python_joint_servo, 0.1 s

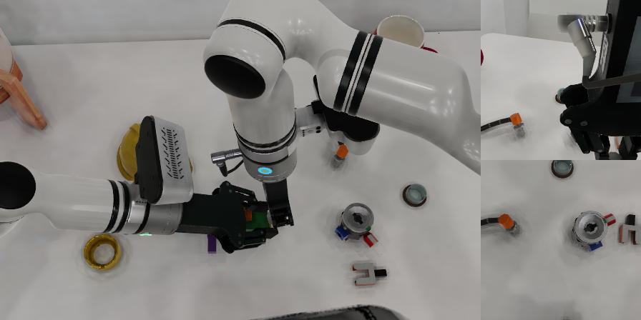R joints 82 107 -127 -56 69 96 147, 322 -53 136, -6 -10 -99, -100 -7 7, 15. L joints -36 -102 124 62 -108 -52 82, 321 -37 111, 2 -82 -57, -100 -7 7, 31. Camera 98 21 775, 43 -5 -90, -12 -99 0
right.servo_j([1.436, 1.865, -2.211, -0.977, 1.211, 1.679, 2.571])
right.gripper.move(0.015)
left.servo_j([-0.628, -1.777, 2.169, 1.089, -1.881, -0.905, 1.430])
left.gripper.move(0.031)

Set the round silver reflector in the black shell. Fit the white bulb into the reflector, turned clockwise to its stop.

right.servo_j([1.436, 1.865, -2.211, -0.978, 1.211, 1.678, 2.572])
right.gripper.move(0.004)
left.servo_j([-0.616, -1.751, 2.163, 1.116, -1.887, -0.919, 1.422])
left.gripper.move(0.032)
